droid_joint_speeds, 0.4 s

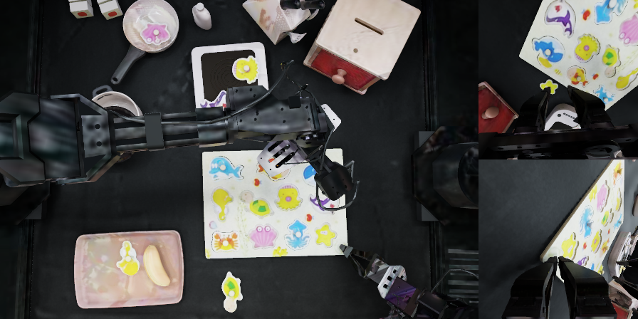R joints 66 12 50 -62 56 60, -152 -228 24, 39 63 -67, 36 57 74, 0. L joints 7 49 -42 -7 75 62, 50 -116 59, -9 -13 -99, -62 78 -4, 33. Camera -12 3 677, 7 -2 -100, 1 -100 2

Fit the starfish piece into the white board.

[0.00, 0.00, 0.01, 0.00, 0.00, 0.00, 1.00, 0.11, 0.24, -0.39, 0.00, 0.26, 0.32, 0.39]
